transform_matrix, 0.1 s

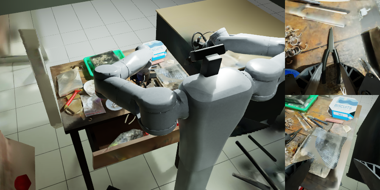R 468 -223 151, 58 21 -79, 34 -94 0, 78. L 515 32 14, 25 -8 -97, -30 -95 0, 33. Camera -481 446 984, 67 -27 -69, -38 -92 0
right matrix: 0.746 0.335 0.576 0.468 0.263 -0.942 0.208 -0.223 0.612 -0.004 -0.791 0.151; gripper: 0.078
left matrix: 0.922 -0.297 0.248 0.515 -0.287 -0.955 -0.077 0.032 0.260 0.000 -0.966 0.014; gripper: 0.033

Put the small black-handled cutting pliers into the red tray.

right matrix: 0.745 0.336 0.576 0.467 0.263 -0.942 0.209 -0.223 0.613 -0.004 -0.790 0.151
left matrix: 0.925 -0.290 0.247 0.512 -0.280 -0.957 -0.075 0.031 0.258 0.000 -0.966 0.021; gripper: 0.000
